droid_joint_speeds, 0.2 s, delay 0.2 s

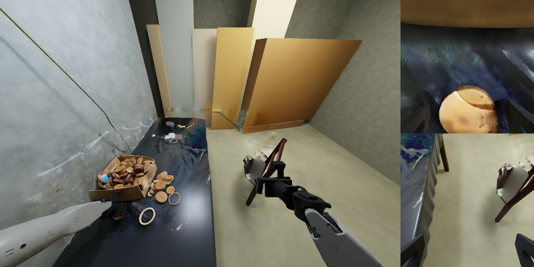R joints 13 -35 5 142 -74 -54 -59, 450 -242 374, 79 0 -61, -1 -100 0, 89. L joints 42 75 -88 -81 102 29 -19, 441 589 21, 21 12 -97, 16 -98 -9, 75. Torso joints -93. Base. Camera 152 61 854, 81 0 -58, 0 -100 0

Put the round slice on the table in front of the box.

[0.00, 0.00, 0.00, 0.00, 0.00, 0.00, 0.00, 0.01, 0.03, 0.37, 0.06, -0.52, 0.02, -0.11, -0.04, 0.16, 0.000, 0.000, 0.000, 0.00]
